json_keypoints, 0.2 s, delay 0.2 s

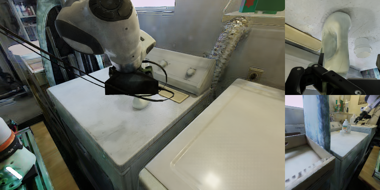R 467 -192 164, 45 46 -77, -71 70 0, 88. Camera 160 -595 424, 55 64 -53, 74 -67 -5
{"arm": {"points": [413.0, -247.1, 255.7, 505.6, -230.0, 163.9, 428.6, -154.5, 163.7]}}

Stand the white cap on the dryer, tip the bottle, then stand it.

{"done": true}
